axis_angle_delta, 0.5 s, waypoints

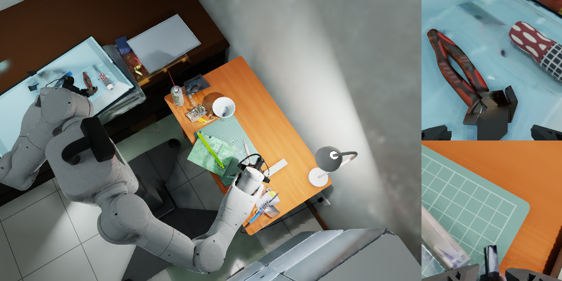R 511 -228 35, 41 23 -88, 47 -88 -1, 18. L 12 502 90, 39 46 -80, 77 -64 0, 46. Camera 193 -372 1393, 15 26 -95, 86 -51 0

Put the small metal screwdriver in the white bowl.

right position: 1.2 0.3 -0.3; rotation: -0.11 -0.01 0.99 2.6; gripper: 1.8
left position: 0.0 0.0 0.0; rotation: -0.55 0.83 -0.06 0.1; gripper: 4.6
